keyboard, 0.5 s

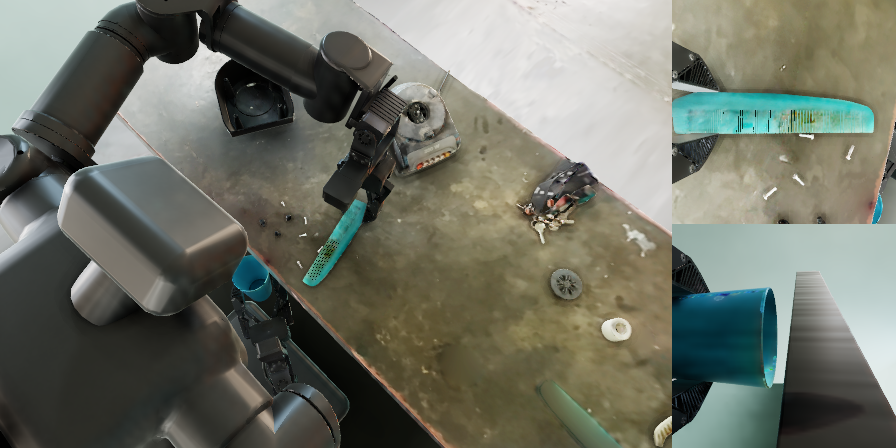R -185 994 265, -32 0 95, 95 0 32, 67. L 40 831 351, -10 98 -19, -86 1 51, 38. Camera 845, 0 93 36, 100 0 0

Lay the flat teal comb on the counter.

R> d6 r2 w10 x41 L> a24 w14 i1 q4 x38
